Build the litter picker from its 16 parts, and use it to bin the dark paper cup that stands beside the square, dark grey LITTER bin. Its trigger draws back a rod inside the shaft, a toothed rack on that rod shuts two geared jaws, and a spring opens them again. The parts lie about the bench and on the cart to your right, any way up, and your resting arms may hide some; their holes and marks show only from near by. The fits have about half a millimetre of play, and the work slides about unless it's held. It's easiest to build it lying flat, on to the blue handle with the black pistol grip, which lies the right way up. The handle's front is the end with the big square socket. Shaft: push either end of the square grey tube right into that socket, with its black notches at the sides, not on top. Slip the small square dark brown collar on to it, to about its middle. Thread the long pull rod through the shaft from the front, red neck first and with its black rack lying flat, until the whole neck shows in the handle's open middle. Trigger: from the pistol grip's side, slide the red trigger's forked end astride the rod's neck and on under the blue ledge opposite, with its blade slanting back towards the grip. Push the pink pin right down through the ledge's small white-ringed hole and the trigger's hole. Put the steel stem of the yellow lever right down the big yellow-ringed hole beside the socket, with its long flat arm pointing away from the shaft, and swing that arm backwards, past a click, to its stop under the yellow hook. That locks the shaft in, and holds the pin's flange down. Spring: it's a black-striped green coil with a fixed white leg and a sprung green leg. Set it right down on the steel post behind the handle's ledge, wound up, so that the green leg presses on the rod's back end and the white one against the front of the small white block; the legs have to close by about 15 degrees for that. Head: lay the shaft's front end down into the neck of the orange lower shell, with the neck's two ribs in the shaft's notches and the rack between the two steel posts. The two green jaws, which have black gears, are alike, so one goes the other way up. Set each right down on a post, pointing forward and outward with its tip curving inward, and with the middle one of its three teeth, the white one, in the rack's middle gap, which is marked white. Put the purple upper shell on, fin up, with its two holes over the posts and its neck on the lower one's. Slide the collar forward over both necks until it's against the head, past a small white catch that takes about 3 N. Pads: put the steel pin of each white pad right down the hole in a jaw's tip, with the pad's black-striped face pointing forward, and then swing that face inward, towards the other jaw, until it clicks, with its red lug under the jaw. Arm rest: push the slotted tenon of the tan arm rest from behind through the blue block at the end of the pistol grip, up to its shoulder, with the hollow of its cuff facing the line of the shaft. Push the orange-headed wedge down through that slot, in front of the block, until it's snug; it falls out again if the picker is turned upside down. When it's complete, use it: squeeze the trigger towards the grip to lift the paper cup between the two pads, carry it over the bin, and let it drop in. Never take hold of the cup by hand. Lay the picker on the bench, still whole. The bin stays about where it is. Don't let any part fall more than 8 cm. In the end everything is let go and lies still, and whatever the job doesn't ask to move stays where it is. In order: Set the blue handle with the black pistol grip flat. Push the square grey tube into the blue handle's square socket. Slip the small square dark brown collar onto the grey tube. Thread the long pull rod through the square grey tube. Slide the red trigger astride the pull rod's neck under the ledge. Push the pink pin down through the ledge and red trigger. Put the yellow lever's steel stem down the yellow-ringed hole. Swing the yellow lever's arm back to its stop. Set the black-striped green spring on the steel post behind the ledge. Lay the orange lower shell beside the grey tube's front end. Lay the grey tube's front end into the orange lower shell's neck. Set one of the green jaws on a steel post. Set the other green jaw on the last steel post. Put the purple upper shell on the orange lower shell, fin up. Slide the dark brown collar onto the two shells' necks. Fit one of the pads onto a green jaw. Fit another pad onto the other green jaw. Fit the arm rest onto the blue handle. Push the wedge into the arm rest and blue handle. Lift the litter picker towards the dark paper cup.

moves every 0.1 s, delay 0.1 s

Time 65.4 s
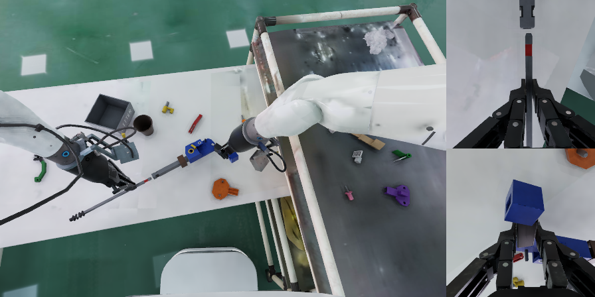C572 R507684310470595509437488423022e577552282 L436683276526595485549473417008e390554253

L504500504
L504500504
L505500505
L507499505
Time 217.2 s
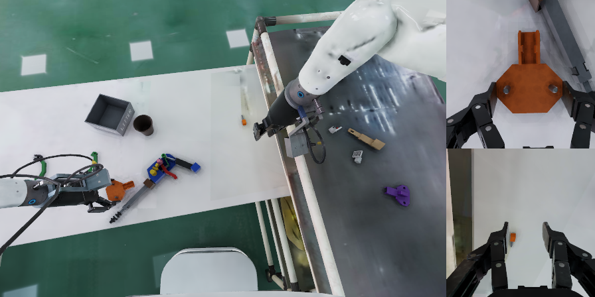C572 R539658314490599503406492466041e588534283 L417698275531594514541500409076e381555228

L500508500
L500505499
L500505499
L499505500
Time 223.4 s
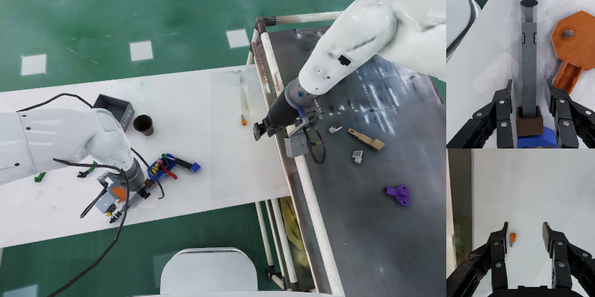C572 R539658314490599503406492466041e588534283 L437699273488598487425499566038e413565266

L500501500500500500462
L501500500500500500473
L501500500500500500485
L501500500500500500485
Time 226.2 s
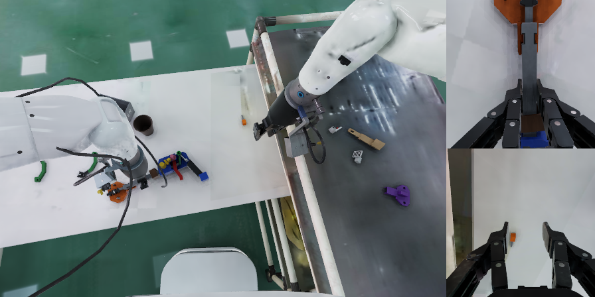C572 R539658314490599503406492466041e588534283 L440696285488599495458500591016e416561270

L498500500
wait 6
L499501500
L499503499500501501490
L500504499
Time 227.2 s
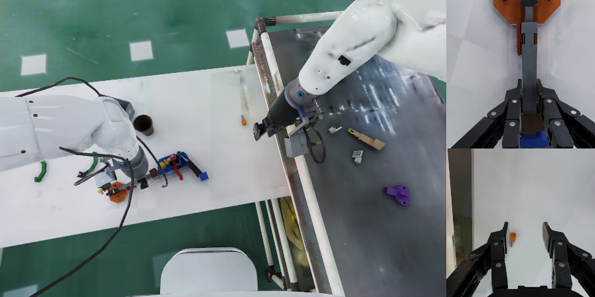C572 R539658314490599503406492466041e588534283 L439696285487599495458499591016e417562271

L502505498
L501504499499500501490
L501504499
L501504498
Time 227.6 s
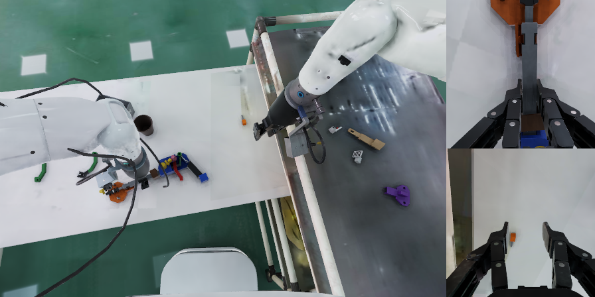C572 R539658314490599503406492466041e588534283 L439698285485599494459499591016e418563271

L500500500
hold
hold
hold
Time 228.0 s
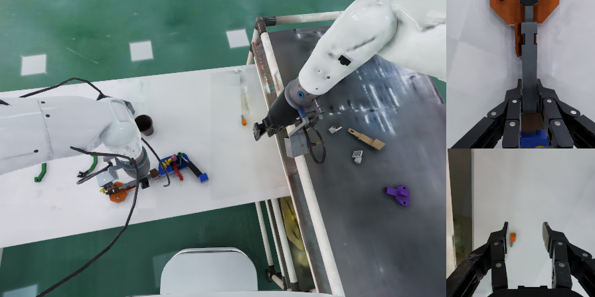C572 R539658314490599503406492466041e588534283 L439698285485599494459499591016e419563271

hold
L500498499
L500496498
L501494497500499499490
L500493497
L500496499
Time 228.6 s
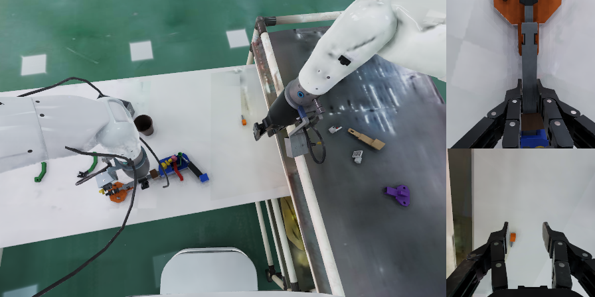C572 R539658314490599503406492466041e588534283 L439696285486599494459500591016e418562271

L501498501
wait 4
L501500501
L501502502501499499490
L501501502
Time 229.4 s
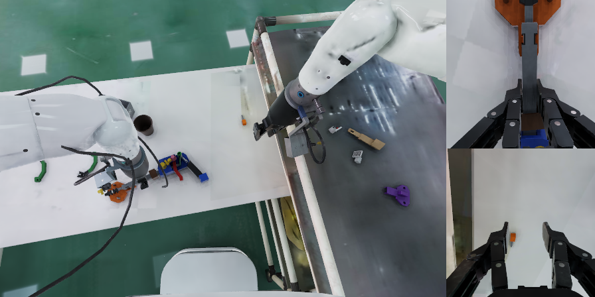C572 R539658314490599503406492466041e588534283 L439695285486599494458500591016e417561271

hold
hold
hold
L499502500
L499504500500499500490
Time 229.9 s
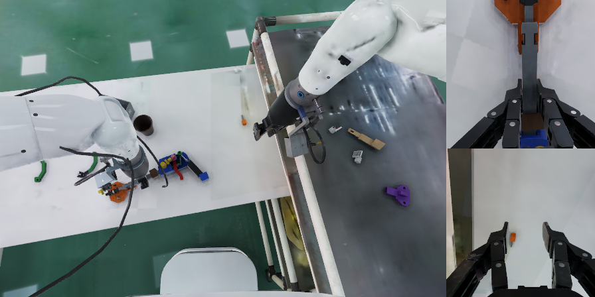C572 R539658314490599503406492466041e588534283 L440696285487599495458499591016e417562271

L499505500
L500505500
L503504499
L502504499499500501490
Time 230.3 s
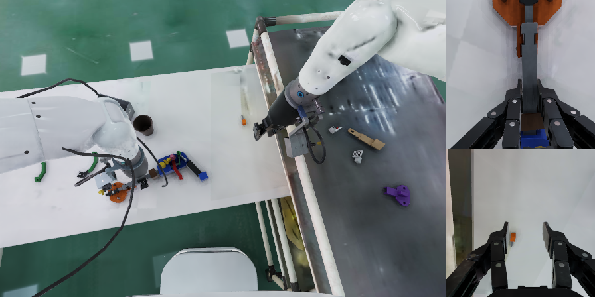C572 R539658314490599503406492466041e588534283 L439697285487599495457499590016e417562270

L501504500
L501504499499500502490
L500503498
L500503497499501502490
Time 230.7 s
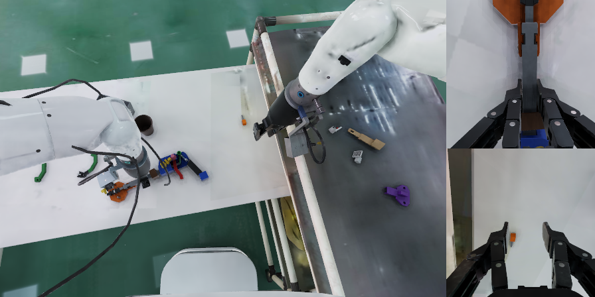C572 R539658314490599503406492466041e588534283 L439698286485599494456499590016e420563271

L499502497
L499502497
L499501497
L499501497
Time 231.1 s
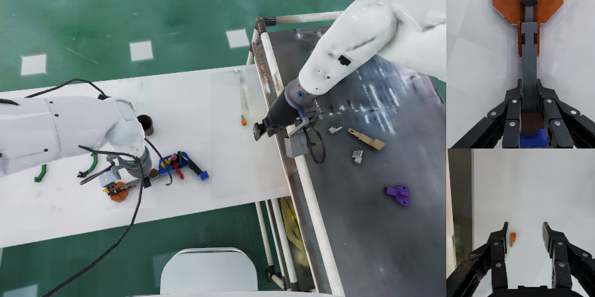C572 R539658314490599503406492466041e588534283 L440699286484599494457499590016e421564271

L499501497
L499501497
L499501497
L499501498
L499501498
L499501498
L500500500
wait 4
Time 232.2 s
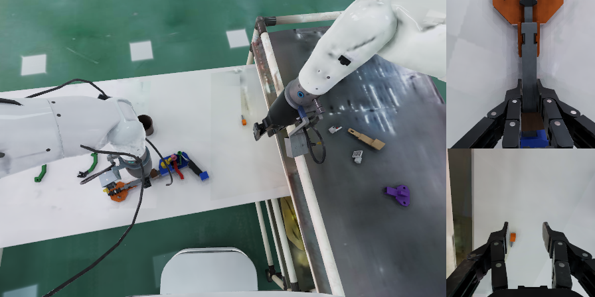C572 R539658314490599503406492466041e588534283 L440699286484598493457499590016e422564272

L500500500500500500514
L500499500500500500512
L500499500500500500510
hold
hold
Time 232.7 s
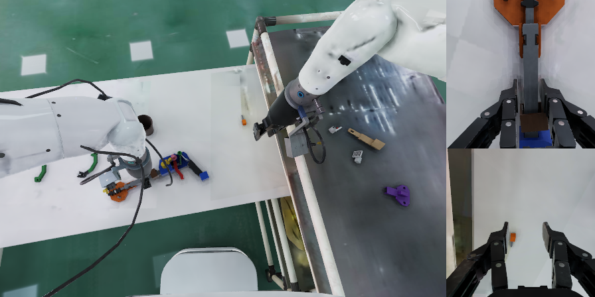C572 R539658314490599503406492466041e588534283 L439699285484598493457499590026e422564272

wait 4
L500495500
L501490501
L498480503500498499500
L495473505499496499500
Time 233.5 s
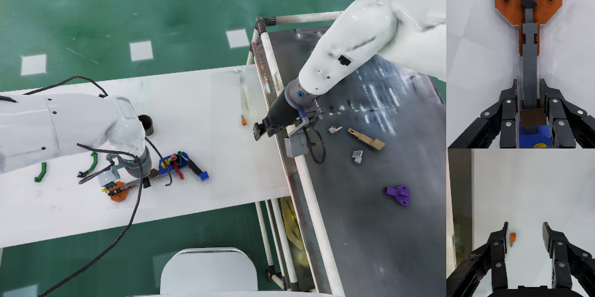C572 R539658314490599503406492466041e588534283 L440696286484598493457499590026e420562272

L476477509499488498515
L463484511498482497515
L445494512499476497515
L444501515501473496508
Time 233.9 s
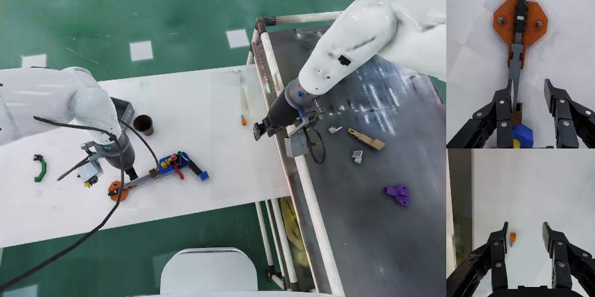C572 R539658314490599503406492466041e588534283 L429688289489599488442503581039e411556271

L440504514503472496500
L440505513505471497500
L443505513508473498500
L445505513509474499500
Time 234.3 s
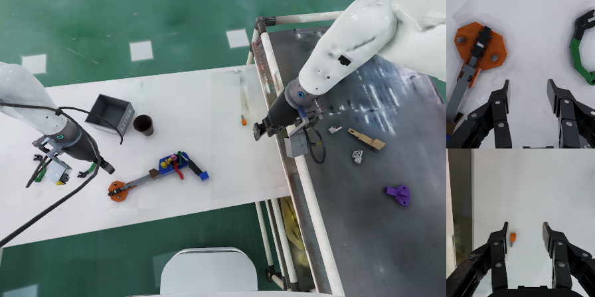C572 R539658314490599503406492466041e588534283 L406689294498600491416503554045e399553263

L459504509507481500500
L472502506506488500500
L490501504503495500500
L495501501
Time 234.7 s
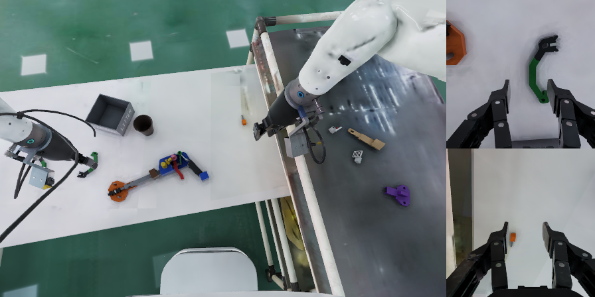C572 R539658314490599503406492466041e588534283 L392690297500600500406500533045e392553256

hold
hold
hold
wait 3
L499506501500500500485
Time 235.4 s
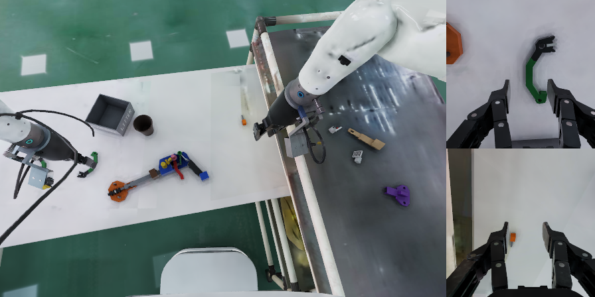C572 R539658314490599503406492466041e588534283 L392691297499600500405499532045e392553256

L498511501500500500485
L501513502500499499489
L503512502
L503510502
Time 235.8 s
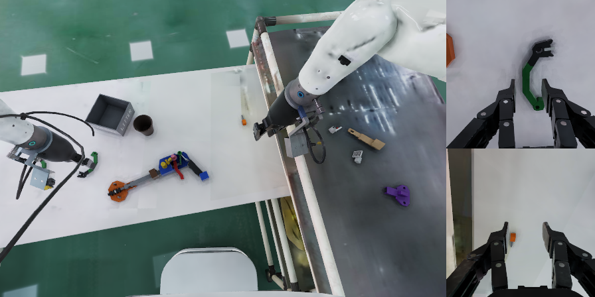C572 R539658314490599503406492466041e588534283 L390695297499600500405499532031e395556257

L503508501
L503505502
L503505502
L502506502
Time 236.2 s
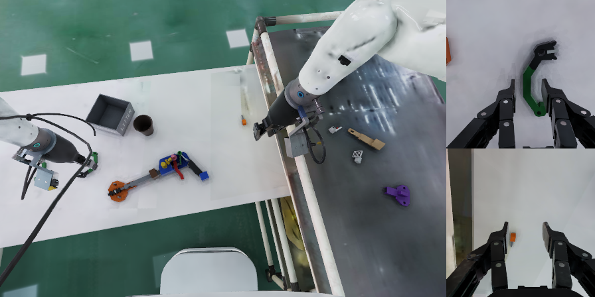C572 R539658314490599503406492466041e588534283 L390698297499600500405499532031e397558258

L502507501
L503505501
L503502502501500500469
L503500502501500500469
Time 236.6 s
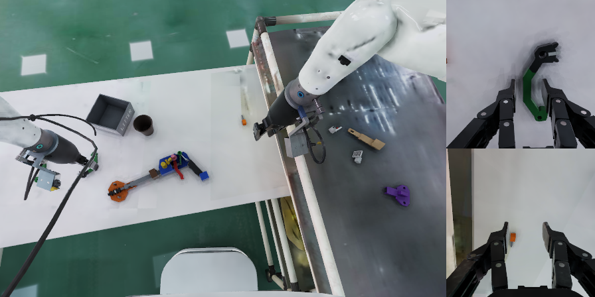C572 R539658314490599503406492466041e588534283 L391700297499600500405499532026e399560258

L500500500500501500479
L497500499500500500491
L499500499500499500491
L501500500500500500491
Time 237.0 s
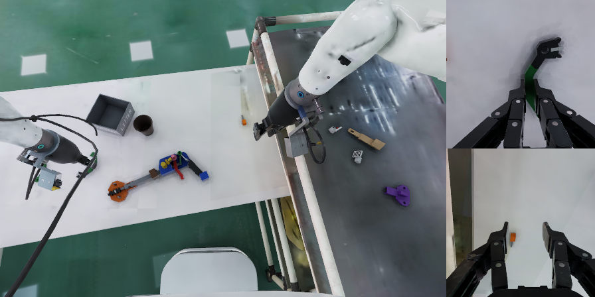C572 R539658314490599503406492466041e588534283 L391700298499600501405499532010e399560258

hold
hold
hold
hold
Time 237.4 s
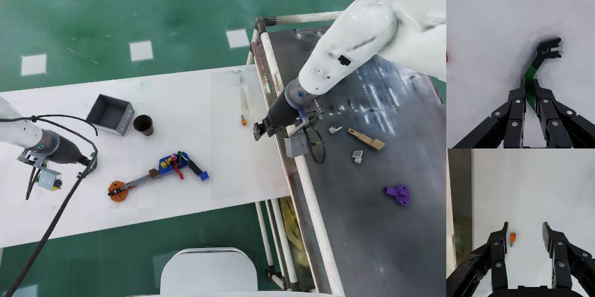C572 R539658314490599503406492466041e588534283 L391700298499600501405499532010e398559258

L501497498500493500491
L503494497499487499491
L504489493499474499491
L507486491499462500491
L509486487499458500491
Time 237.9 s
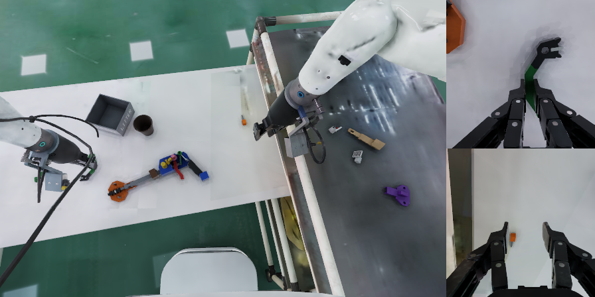C572 R539658314490599503406492466041e588534283 L393697296500600500400500502010e396558257

L508487487499457501491
L507487486499456501491
L508488487499455501491
L507489487500455501491
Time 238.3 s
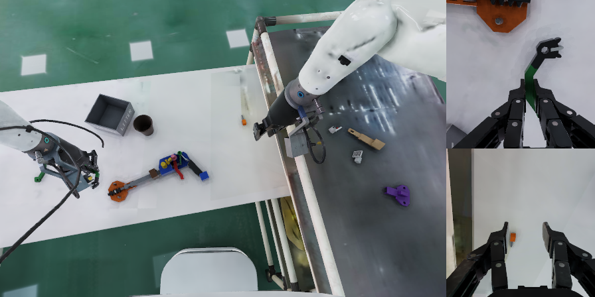C572 R539658314490599503406492466041e588534283 L398692291500600499420499439010e391554253

L508490488501455501491
L508495487501457501491
L508500488501459501491
L506504491500471500491
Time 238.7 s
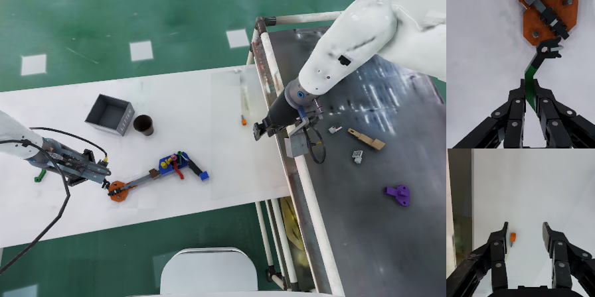C572 R539658314490599503406492466041e588534283 L402690287499600499476499403010e387552249

L503505494500482500491
L501503498500491500491
L503501500
L503499502
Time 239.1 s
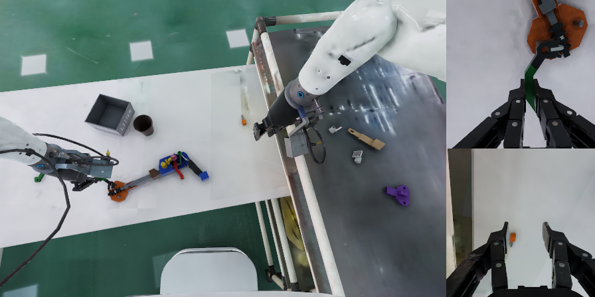C572 R539658314490599503406492466041e588534283 L403691284499600499498499400010e387553248

L502499501
L502499501
hold
hold
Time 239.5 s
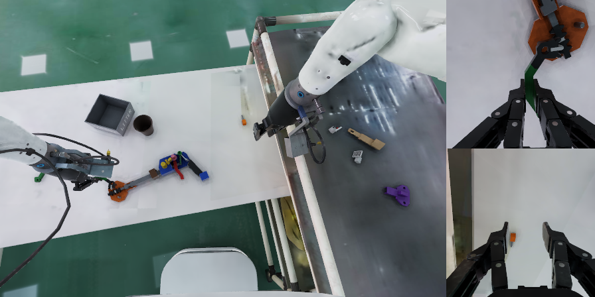C572 R539658314490599503406492466041e588534283 L403691285499600499498499400010e387553248

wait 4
L499502500
L499504500501499501491
L499505500
L501505499
L500505499
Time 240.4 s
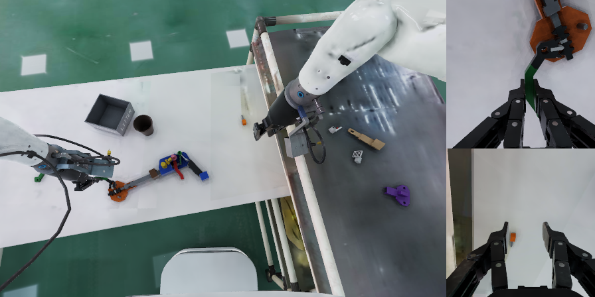C572 R539658314490599503406492466041e588534283 L403692285499600500500500400010e387554247

L500505499
L500505499
L500505499
L499506499
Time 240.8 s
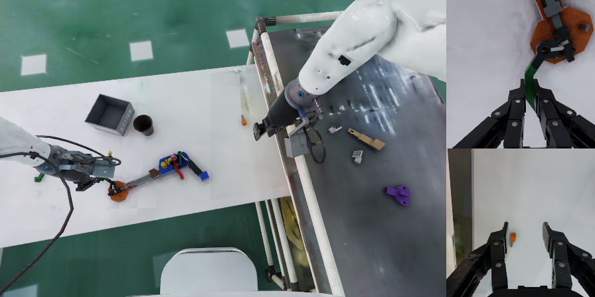C572 R539658314490599503406492466041e588534283 L403693285499600500500500400010e388555247

L499507499
L500507499
L500507499
L500506499
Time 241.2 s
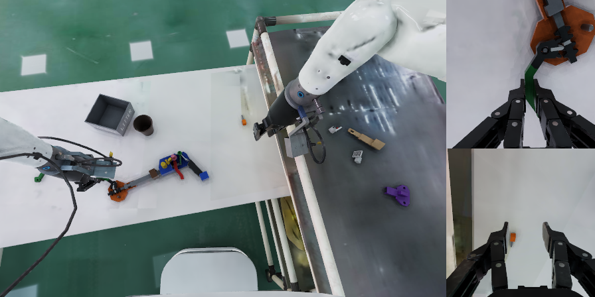C572 R539658314490599503406492466041e588534283 L403695285499600500500500400010e388556247

L500506499
L501505499
L501505499
L500503499
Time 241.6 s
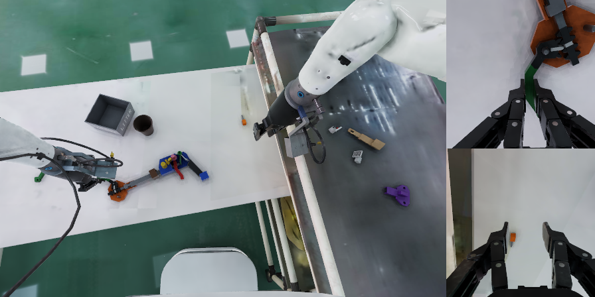C572 R539658314490599503406492466041e588534283 L403697285499600500500500400010e389557248

L500502499
L500502499
L500502499
hold
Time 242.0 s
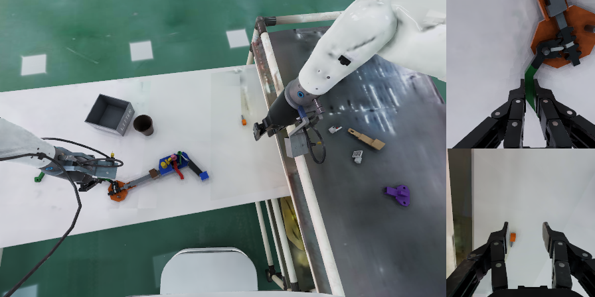C572 R539658314490599503406492466041e588534283 L403697285499600500500500400010e389557248

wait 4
L500500499499500500514
L500500499499500500508
L500500499500500500506
hold
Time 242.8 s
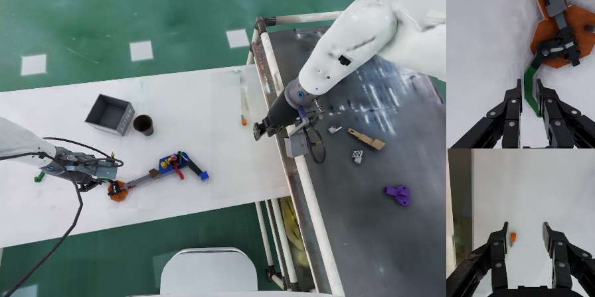C572 R539658314490599503406492466041e588534283 L403698285499600500499500400017e390557248

hold
hold
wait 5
L500494500
L500489500
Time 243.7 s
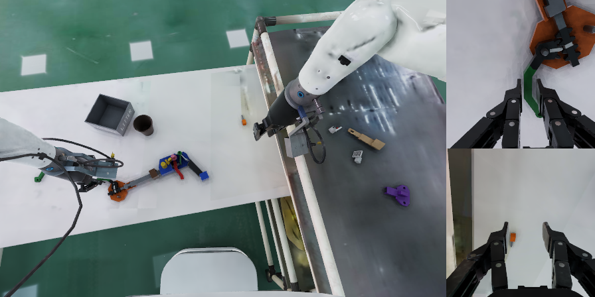C572 R539658314490599503406492466041e588534283 L403697285499600500499500400017e389557248

L496481502501497500500
L492476504501495501500
L475481512504485502500
L463489518507475503500
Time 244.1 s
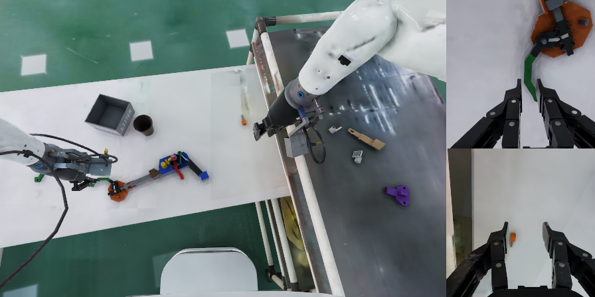C572 R539658314490599503406492466041e588534283 L400690286498600501507501400017e386553246

L449496518509467504528
L446501519509464503528
L447502515509461500521
L451502512510459497506
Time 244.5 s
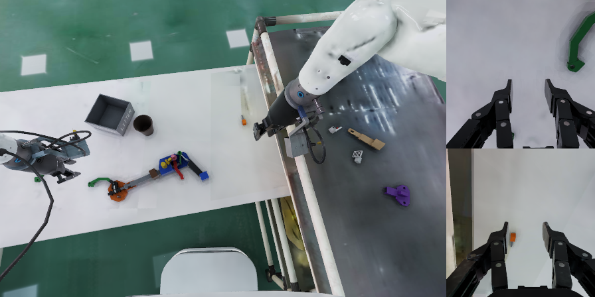C572 R539658314490599503406492466041e588534283 L380689293491599510552514416041e383551241

L455503506512459494500
L458503503514459492500
L462502498516460489500
L466501497518460487500
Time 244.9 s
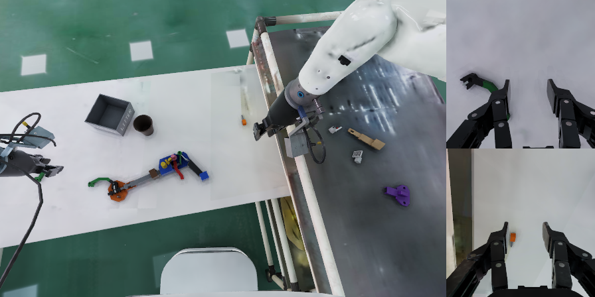C572 R539658314490599503406492466041e588534283 L364690295490597520587518455045e380551234

L469501493520462487500
L473501493521465488500
L480502491515473491500
L489502494510481494500
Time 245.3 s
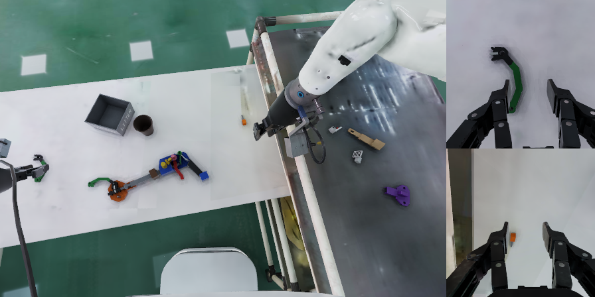C572 R539658314490599503406492466041e588534283 L351690293490590543599505511045e379555216

L498502499505491497500
L501502500502497498500
L502500502
L502501500
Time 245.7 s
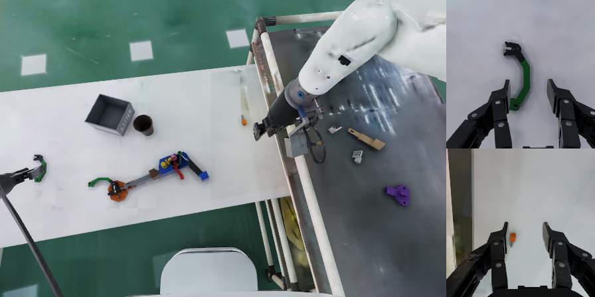C572 R539658314490599503406492466041e588534283 L349690292488587548597501523045e381558211

L503501499
L503501500
L502501500
hold
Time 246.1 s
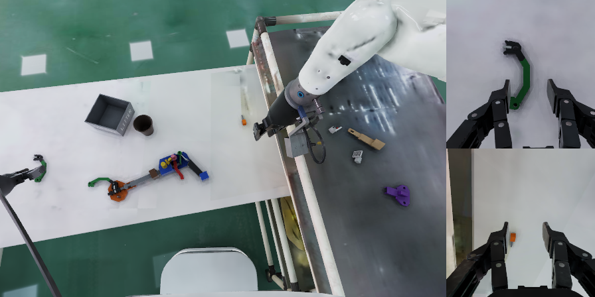C572 R539658314490599503406492466041e588534283 L349690292488587548597500523045e381558210

hold
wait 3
L499503502500500500492
L498506503500501500492
L498510507500501500488
